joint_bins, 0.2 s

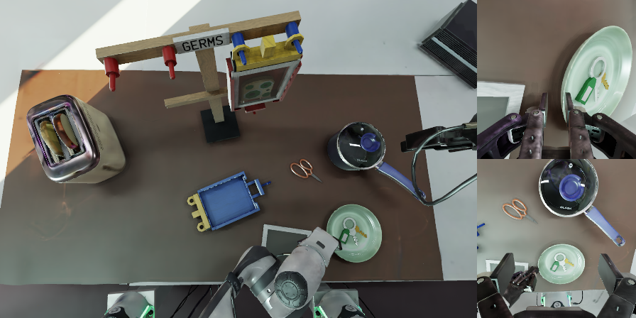R joints 2 -1 1 -88 -3 89 4, 555 -386 369, 1 -5 -100, -1 -100 5, 88. L joints -67 32 -6 -106 -28 172 -51, 304 -308 38, 11 -57 -81, 15 -80 58, 24. Camera 470 4 763, 15 -2 -99, 0 -100 2

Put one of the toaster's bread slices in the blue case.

128 128 128 128 128 128 128 255 129 111 134 117 129 117 128 70
